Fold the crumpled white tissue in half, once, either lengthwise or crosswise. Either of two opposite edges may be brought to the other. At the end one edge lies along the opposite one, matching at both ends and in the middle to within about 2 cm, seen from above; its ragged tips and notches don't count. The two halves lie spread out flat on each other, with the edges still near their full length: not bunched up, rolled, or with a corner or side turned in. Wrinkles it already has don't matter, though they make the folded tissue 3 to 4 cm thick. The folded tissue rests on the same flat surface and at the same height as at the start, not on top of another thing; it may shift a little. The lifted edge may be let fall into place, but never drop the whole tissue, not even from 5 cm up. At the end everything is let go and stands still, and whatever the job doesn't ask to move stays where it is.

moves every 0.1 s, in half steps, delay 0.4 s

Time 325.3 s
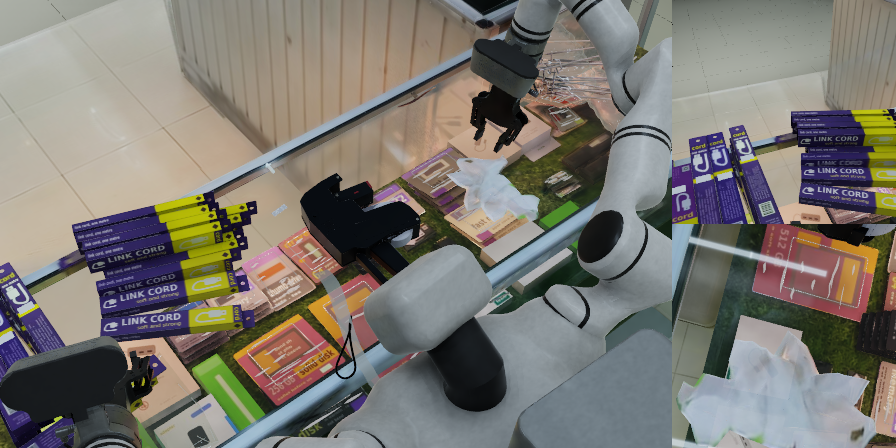C550 R563744500490599498420493559033e601682463 L440703371472557577594500534062e476694273

Re504490498
R499496502
R498496503
hold
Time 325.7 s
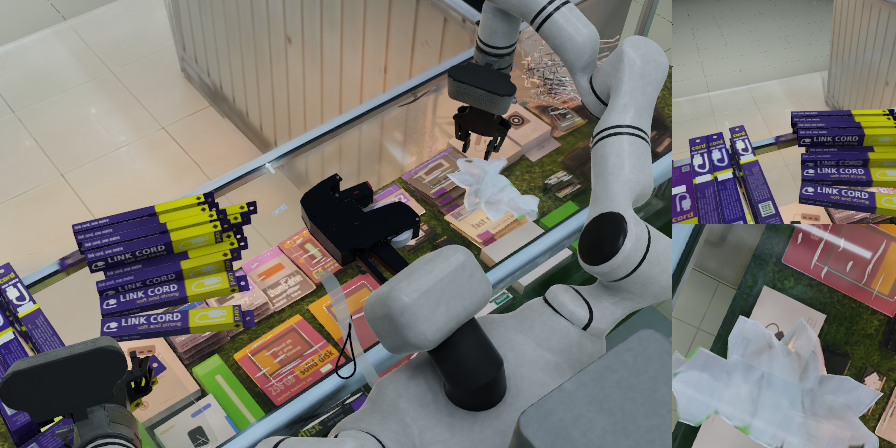C550 R560750501500600500411501546033e593684465 L440703371472557577594500534062e476694273

hold
hold
hold
R498502503500518500500
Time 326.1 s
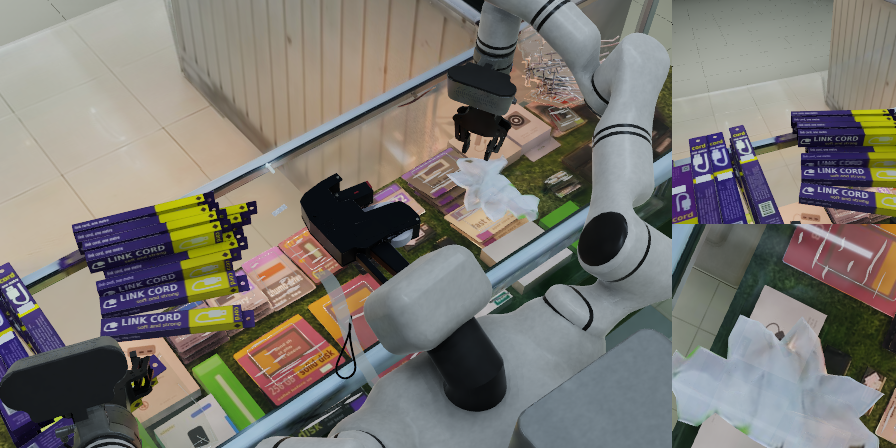C550 R560750501500600500411500546033e593683465 L440703371472557577594500534062e476694273

R494502505500538500500
R490506507500552500500
R487508508500558500500
R487510508500560500500
R488512506500558500500
